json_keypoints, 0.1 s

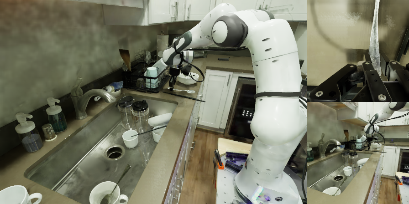R 488 -490 24, 12 -8 -99, 0 100 -8, 20. Camera 232 539 479, 32 -82 -47, -93 -36 0
{"arm": {"points": [474.6, -479.9, 142.6, 488.4, -510.1, 25.5, 488.4, -469.8, 22.1]}}

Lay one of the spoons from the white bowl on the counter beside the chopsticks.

{"arm": {"points": [477.5, -485.8, 133.5, 491.7, -506.1, 15.6, 491.9, -486.2, 13.9]}}
